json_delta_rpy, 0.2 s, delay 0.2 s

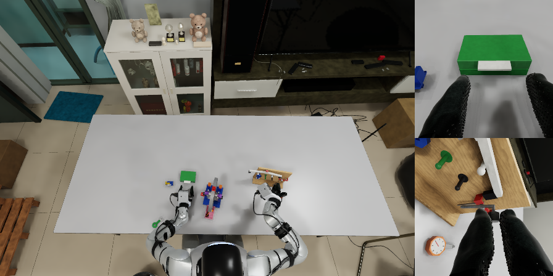R 330 -310 147, 82 -39 -41, 15 -55 82, 9. L 361 148 35, 96 -7 -26, -7 -100 0, 47. Camera 28 42 1169, 49 -1 -87, -1 -100 0

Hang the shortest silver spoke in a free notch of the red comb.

{"right": {"position": {"x": 7.2, "y": -14.5, "z": -6.4}, "rotation": {"roll": -7.1, "pitch": -2.0, "yaw": -2.0}, "grip": 0.00}, "left": {"grip": 0.62}}
